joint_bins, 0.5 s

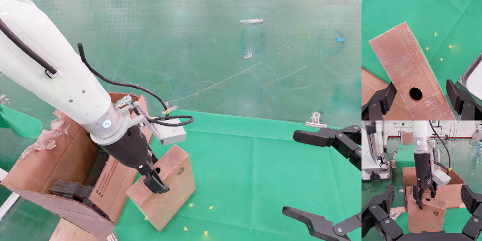R joints 61 -35 -17 75 -42 -84 10, 372 -39 479, 18 98 -9, 98 -17 6, 96. L joints -123 55 100 -75 80 76 -72, 446 199 222, 11 -15 -98, -83 -56 0, 78. Camera 226 26 739, 60 24 -76, 22 -97 -13

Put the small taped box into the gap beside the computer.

128 128 128 128 128 128 128 255 161 71 102 129 99 98 232 153
